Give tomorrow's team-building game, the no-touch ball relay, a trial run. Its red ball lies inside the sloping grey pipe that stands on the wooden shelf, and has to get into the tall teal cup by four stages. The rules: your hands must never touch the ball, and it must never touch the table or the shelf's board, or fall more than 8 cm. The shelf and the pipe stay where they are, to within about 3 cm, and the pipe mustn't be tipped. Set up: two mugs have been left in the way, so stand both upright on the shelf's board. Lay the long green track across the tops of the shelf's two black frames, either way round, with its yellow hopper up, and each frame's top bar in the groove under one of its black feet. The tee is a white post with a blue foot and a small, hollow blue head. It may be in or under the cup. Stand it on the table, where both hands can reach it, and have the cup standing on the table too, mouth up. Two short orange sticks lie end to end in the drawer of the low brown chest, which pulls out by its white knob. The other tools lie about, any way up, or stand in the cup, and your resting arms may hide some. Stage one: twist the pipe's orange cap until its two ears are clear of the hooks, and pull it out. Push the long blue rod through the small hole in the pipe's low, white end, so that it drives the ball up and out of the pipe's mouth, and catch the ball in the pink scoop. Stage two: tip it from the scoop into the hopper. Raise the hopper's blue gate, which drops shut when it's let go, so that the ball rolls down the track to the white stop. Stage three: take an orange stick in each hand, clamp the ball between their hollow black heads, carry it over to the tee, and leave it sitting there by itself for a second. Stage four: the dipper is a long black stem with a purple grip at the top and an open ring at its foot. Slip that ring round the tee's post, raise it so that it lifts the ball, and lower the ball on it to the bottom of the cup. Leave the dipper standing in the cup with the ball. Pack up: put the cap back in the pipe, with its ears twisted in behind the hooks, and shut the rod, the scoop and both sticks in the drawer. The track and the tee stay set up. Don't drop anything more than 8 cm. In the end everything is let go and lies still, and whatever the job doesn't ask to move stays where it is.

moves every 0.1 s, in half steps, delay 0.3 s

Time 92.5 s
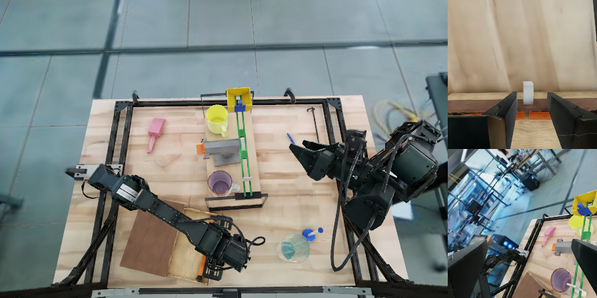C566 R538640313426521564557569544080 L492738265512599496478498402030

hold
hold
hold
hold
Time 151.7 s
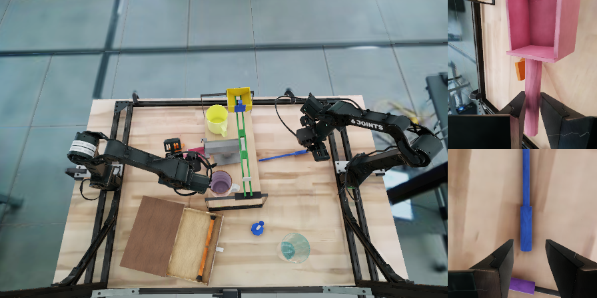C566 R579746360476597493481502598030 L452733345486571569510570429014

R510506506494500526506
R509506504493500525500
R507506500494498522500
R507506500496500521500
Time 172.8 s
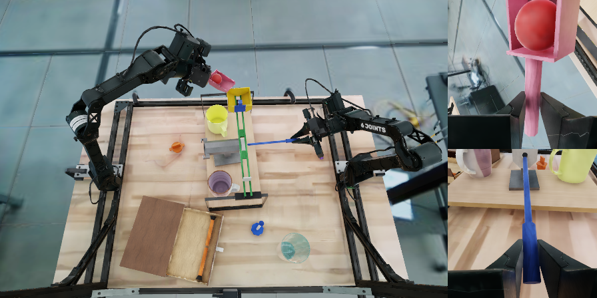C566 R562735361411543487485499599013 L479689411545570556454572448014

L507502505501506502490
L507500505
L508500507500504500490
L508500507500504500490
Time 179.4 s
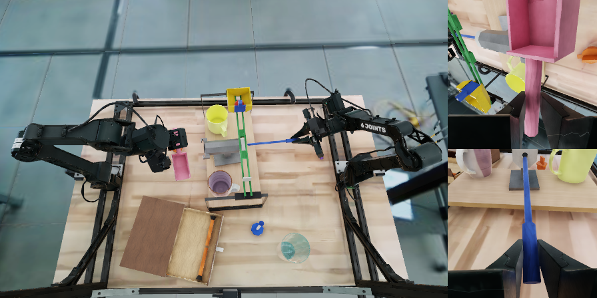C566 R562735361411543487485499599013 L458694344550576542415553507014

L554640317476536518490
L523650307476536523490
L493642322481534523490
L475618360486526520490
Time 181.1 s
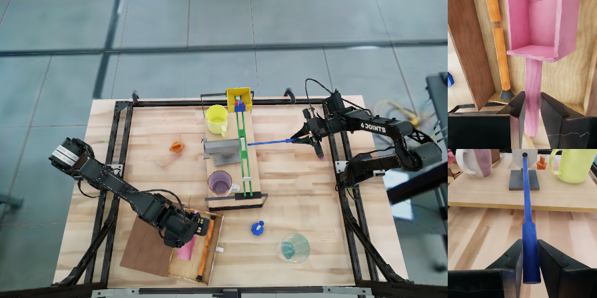C566 R562735361411543487485499599013 L468742288539592504412536529014

L500520500
L500512500500498500514
L500506500500498500507
L498502501501500502505
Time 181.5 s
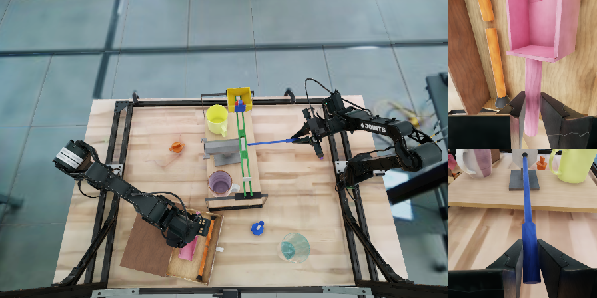C566 R562735361411543487485499599013 L468747288539592504412536529014

hold
hold
hold
hold
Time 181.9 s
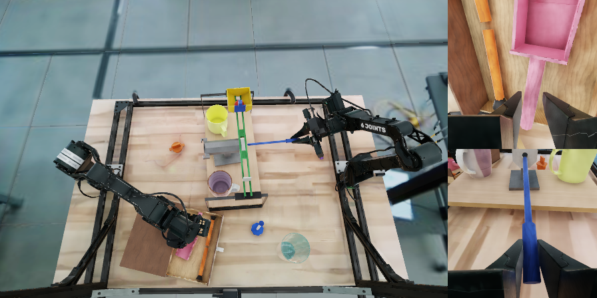C566 R562735361411543487485499599013 L468748288539592504411536529021

L498502501500500500506
L494504501500500500506
L494504501500500500508
L494502501500500500505
hold
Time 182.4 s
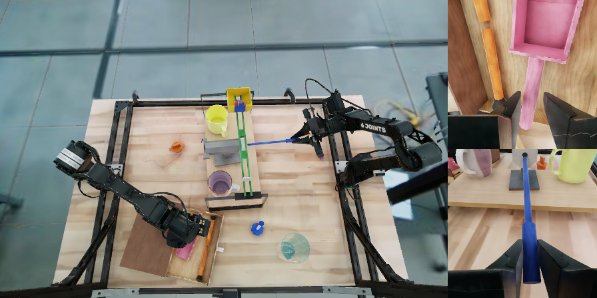C566 R562735361411543487485499599013 L468748288539592504411536529024

hold
L496486500
L494472501
L496460500
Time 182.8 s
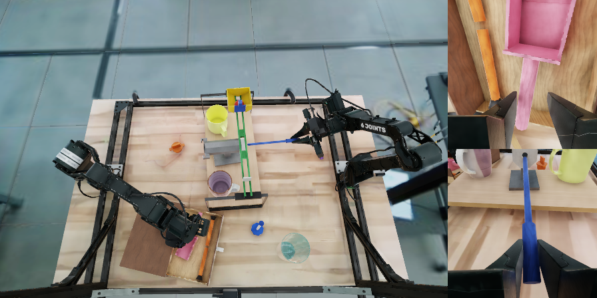C566 R562735361411543487485499599013 L467748288538592504411536529030

L498456501
L498460501
L500466500
L500480500
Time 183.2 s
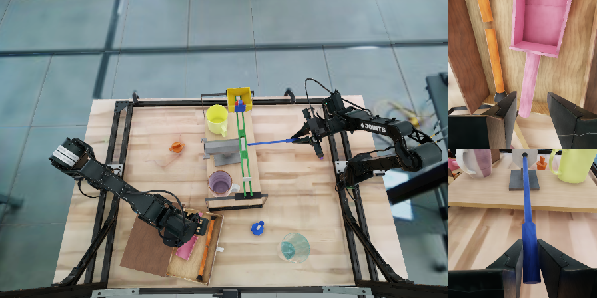C566 R562735361411543487485499599013 L466743288538592504411536529030

L500492500
hold
hold
L506476515496494498500
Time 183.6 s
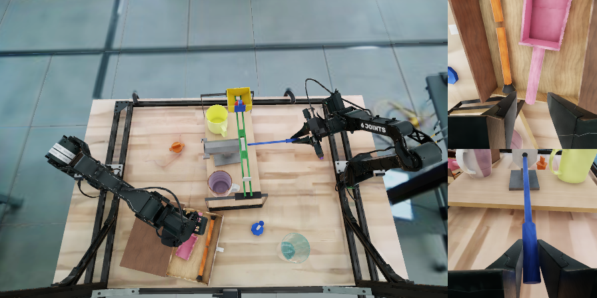C566 R562735361411543487485499599013 L466737288539592504411536529030

L511454528494486497500
L514426545490478494500
L510410554486474492500
L502402561485470490500
L496404565488470491500
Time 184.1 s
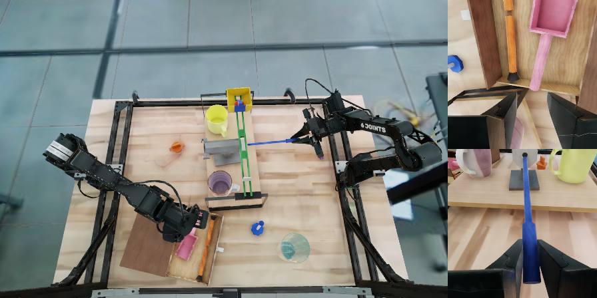C566 R562735361411543487485499599013 L468731292540592504410538522030

L487406565488472491500
L479406567488472491500
L469410566488472491500
L462412566487472489500
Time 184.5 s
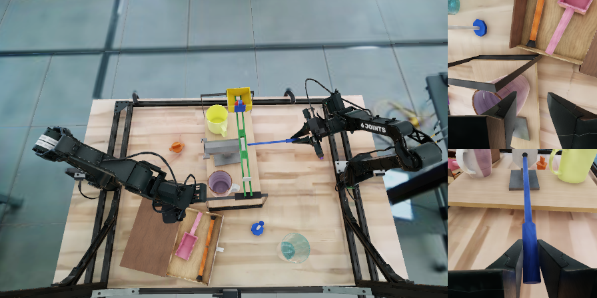C566 R562735361411543487485499599013 L469712304545589504411545500030

L458420559487474489500
L454428552490474490500
L458446540492480493500
L463458532494484494500
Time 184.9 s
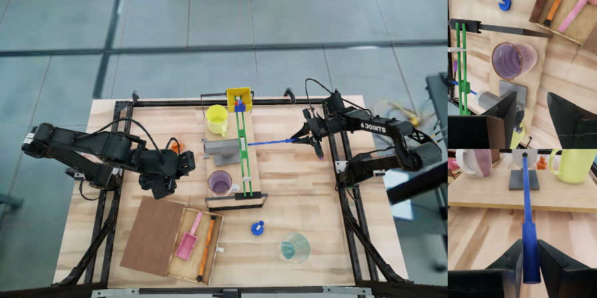C566 R562735361411543487485499599013 L462692318551586506417551476030

L480478518498492497500
L493492504
hold
hold
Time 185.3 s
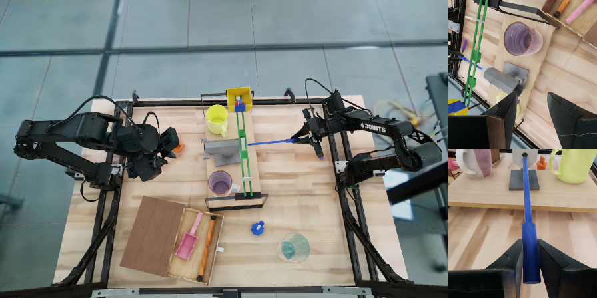C566 R562735361411543487485499599013 L456684324554584509422553466030

R503488505496502493490
R504476507493504488490
R511458507493510479490
R516448504491512475490
R525436495490514474490
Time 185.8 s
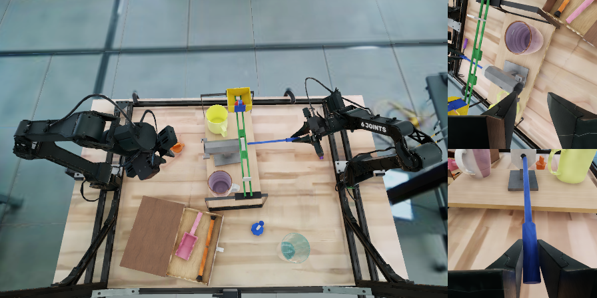C566 R563733362412545487486501599013 L455683325554584509423553465030

R531432482489514472490
R540432470490514471490
R545432463490514471490
R541442458492510474490
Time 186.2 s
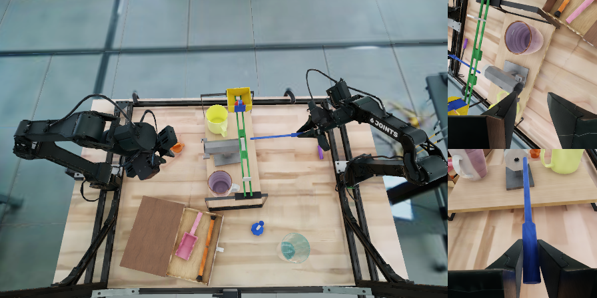C566 R566722362420559490495510599013 L455683325554584509423553465030

R537454460495510480490
R522476478499506489490
R508492493
hold
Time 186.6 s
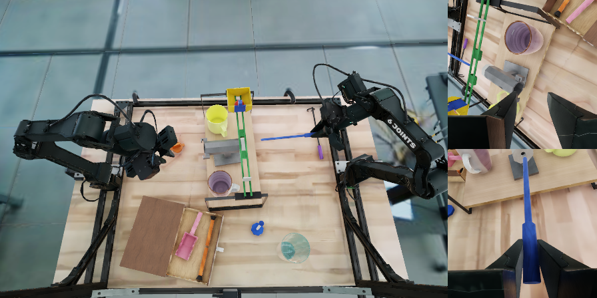C566 R574709354431572492506516598013 L455683325554584509423553465030

hold
hold
R497494499
R486474499501498497490
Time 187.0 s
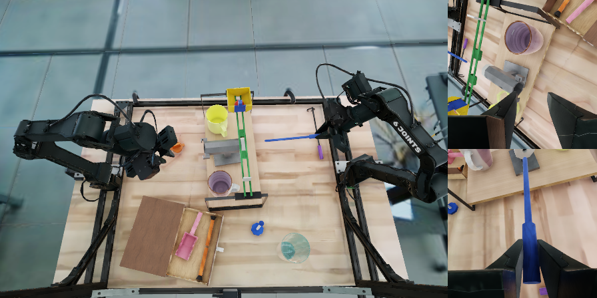C566 R576707352433574493509517598013 L455683325554584509423553465030

R469448499501498495490
R453426495500498493490
R443412484
R437404474500502500490
R438404464500502504490
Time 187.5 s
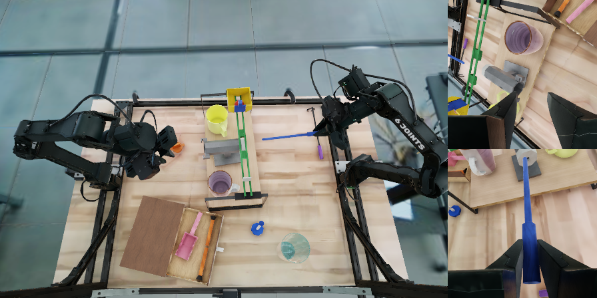C566 R572700352435576493507515599013 L455683325554584509423553465030

R445414460499504505490
R458432462499502505490
R474458475
R491482492
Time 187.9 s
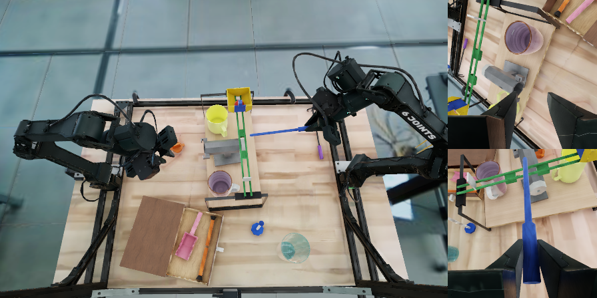C566 R559681346435576493508515599013 L455683325554584509423553465030

hold
hold
hold
hold
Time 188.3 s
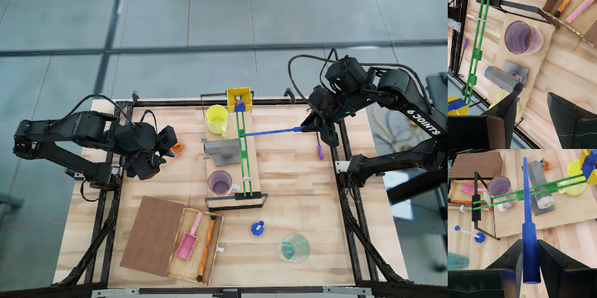C566 R554674342434575493508516598013 L455683325554584509423553465030

R497502502
R487502505500506500490
R474504515500512496490
R457506522499516494490
R444508527503520494490
R431510528503526494490
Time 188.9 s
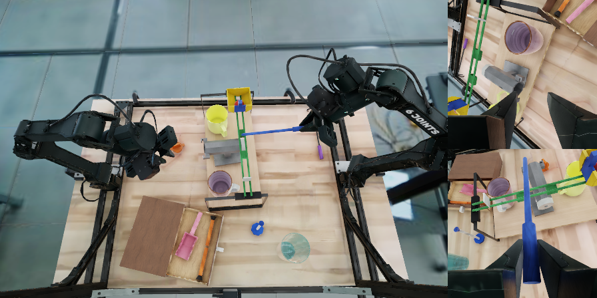C566 R553674343434575495510516598013 L455683325554584509423553465030

R419512528504530495490
R407514523503534498490
R399516516505536501490
R389518508506538506490
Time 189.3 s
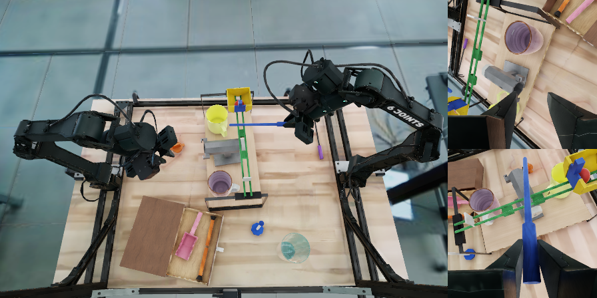C566 R541676348438578506526513596013 L455683325554584509423553465030

R384520499506542510490
R381522485505542513490
R383522472506542519490
R388526461507540524490
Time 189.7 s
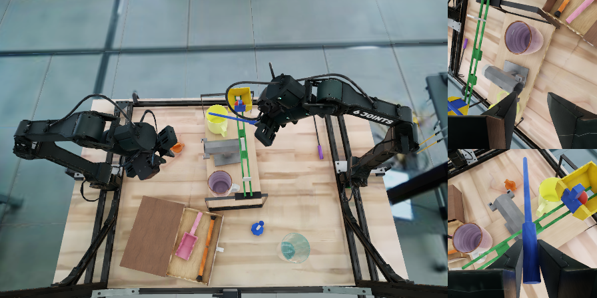C566 R519681350441577524548510587013 L455683325554584509423553465030

R395528449504538528490
R404528437503534530490
R416528433503532533490
R427528429501528534490
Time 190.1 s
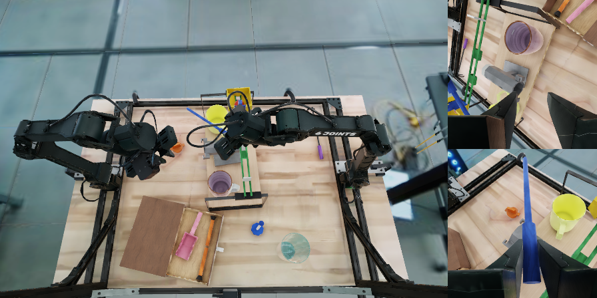C566 R495687343441567545569513571013 L455683325554584509423553465030

R440526428500524532490
R451526431499522531490
R464524437500518528490
R474518450499514523490
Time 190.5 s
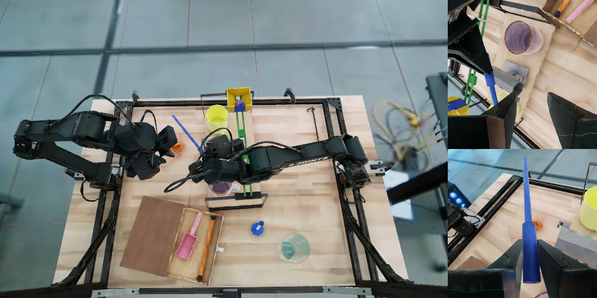C566 R479693329439553559578528556013 L455683325554584509423553465030

R484512463498510517490
R490508478499506510490
R497504490
hold
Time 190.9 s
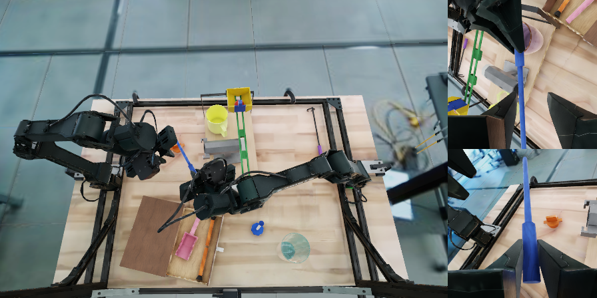C566 R472698317437542566578542547013 L455683325554584509423553465030

hold
hold
hold
L507508500
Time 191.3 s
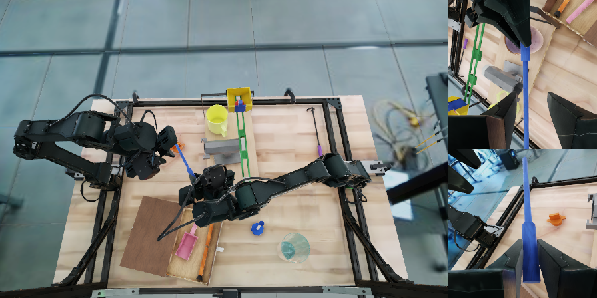C566 R471699315437540567577544546013 L455683325554584509423553465030

L513516502
L515520503
L517520502
L517520502
L515520503
L510512501
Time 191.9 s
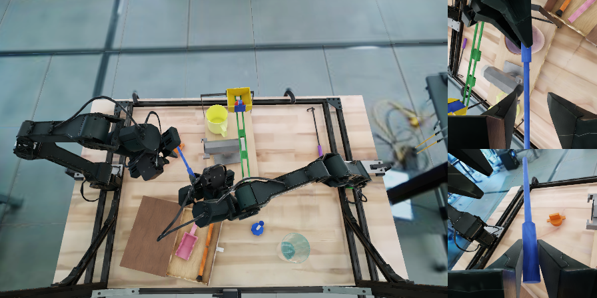C566 R471699315437540567577544546013 L457686325554584509423553465030

L508512502
L508514502
L510514501
L507508500
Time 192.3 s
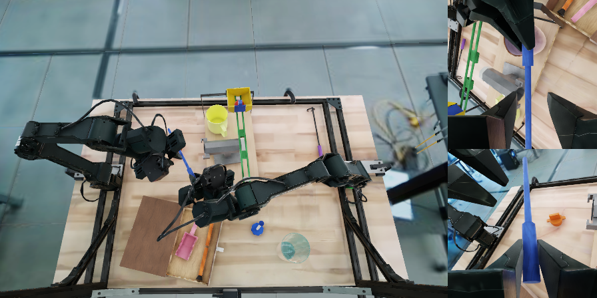C566 R471699315437540567577544546013 L460689325554584509423553465030

L507508500
L507508500
L507512500
L505510501
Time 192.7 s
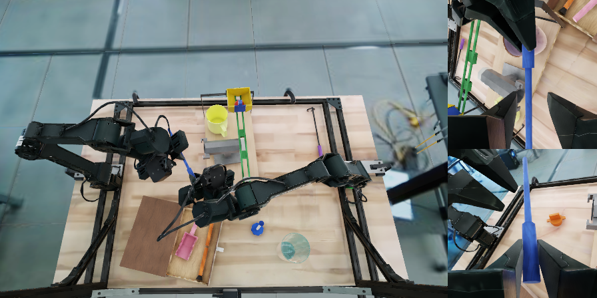C566 R471699315437540567577544546013 L461692326554584509423553465030

L505506501
L505506501
L505508501
L505510501
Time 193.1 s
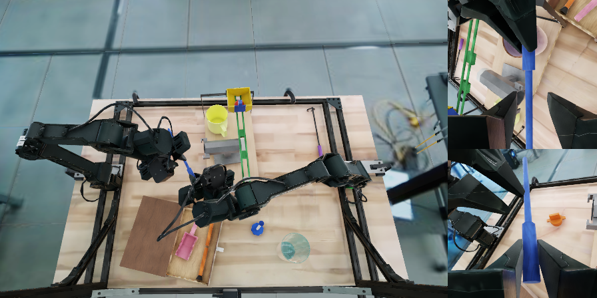C566 R471699315437540567577544546013 L462693326554584509423553465030

L505508501
L507506500
L504506500
L504508500
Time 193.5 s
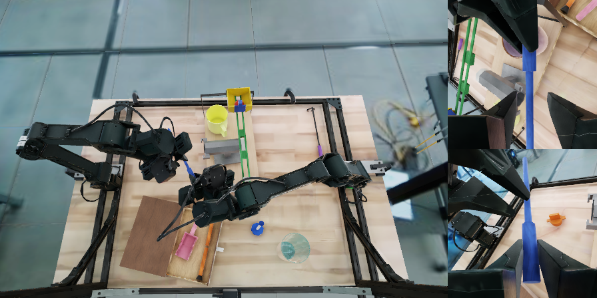C566 R471699315437540567577544546013 L463695326554584509423553465030

L505508501
L505508501
L504508500
L503504501500500500470
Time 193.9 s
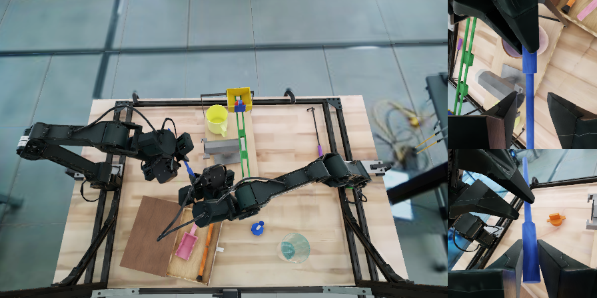C566 R471699315437540567577544546013 L464696326554584509423553465030

L503502501500500500470
L500500500500500500482
L500500500500500500494
L500500500500500500494
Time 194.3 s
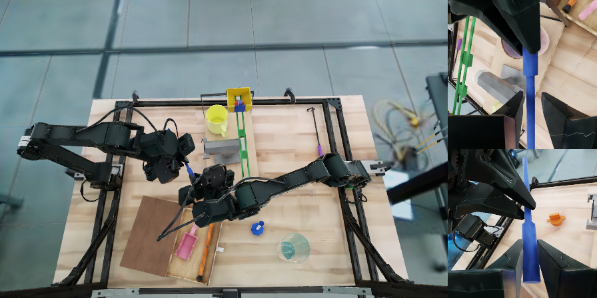C566 R471699315437540567577544546013 L465697326554584509423553465013

L500500500500500500494
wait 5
R498500501500500500518
R500498500500498500518
R501498502500500500515
R501502502
hold
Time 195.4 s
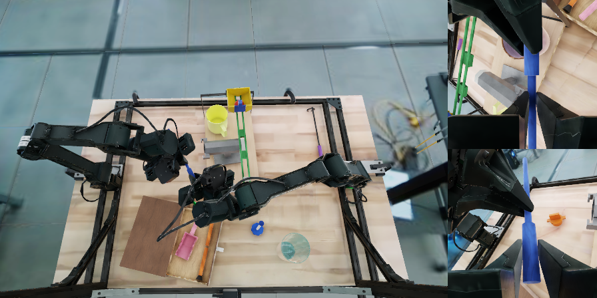C566 R471699315437540567577544546021 L465697326554584509423553465008

hold
hold
hold
hold
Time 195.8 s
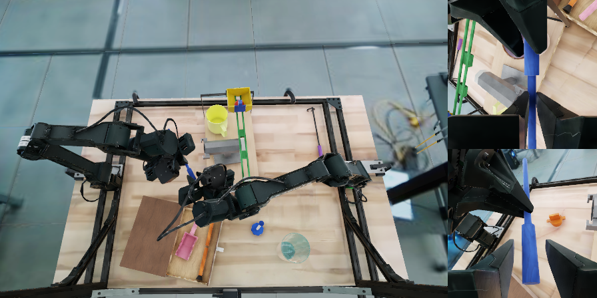C566 R471699315437540567577544546030 L465697326554584509423553465008

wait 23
R513492483
R542474457
R551468448
R530478471
R508494498
hold
hold
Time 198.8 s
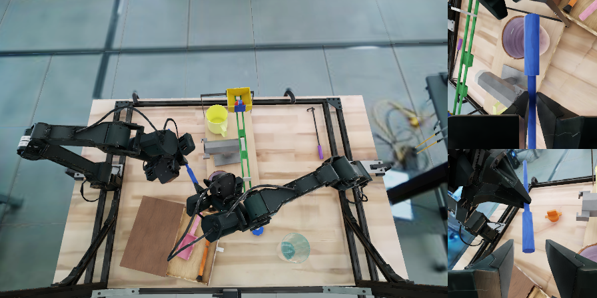C566 R478695307437540567577544546030 L465697326554584509423553465008

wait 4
R513490499
R551468501
R598442506
R633432511
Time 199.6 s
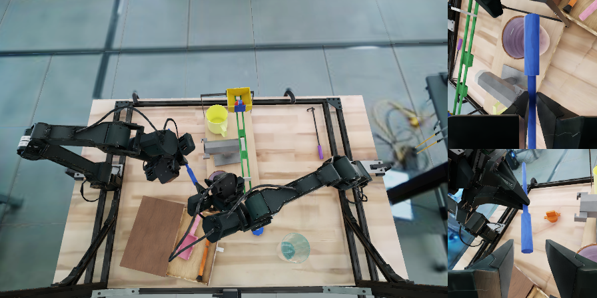C566 R478694308438540567577544546030 L465697326554584509423553465008

R642440523
R625456525
R583476520
R534490508
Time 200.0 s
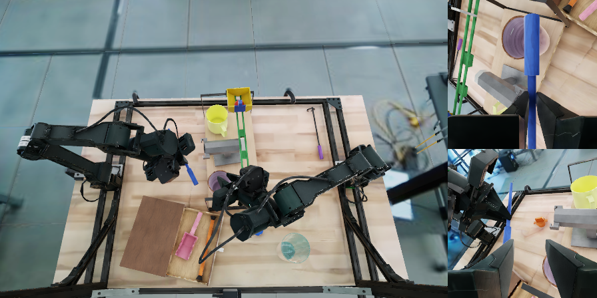C566 R502681310437540567577545546030 L465697326554584509423553465008

R507498500
hold
hold
hold
